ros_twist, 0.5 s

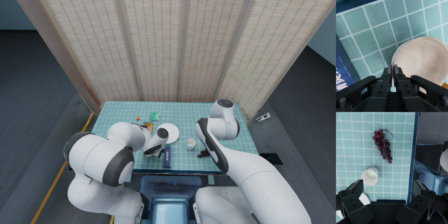R 326 -243 296, -2 0 -100, -100 -1 2, 85. L 345 102 62, 9 20 -98, 34 92 22, 3. Camera -74 3 1061, 62 1 -78, 1 -100 0

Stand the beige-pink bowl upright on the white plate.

right_twist: {linear: {x: 0.000, y: 0.000, z: 0.000}, angular: {x: 0.00, y: 0.00, z: 0.00}}
right_gripper: {position: 0.085}
left_twist: {linear: {x: 0.000, y: 0.001, z: 0.070}, angular: {x: 0.00, y: 0.00, z: 0.00}}
left_gripper: {position: 0.000}
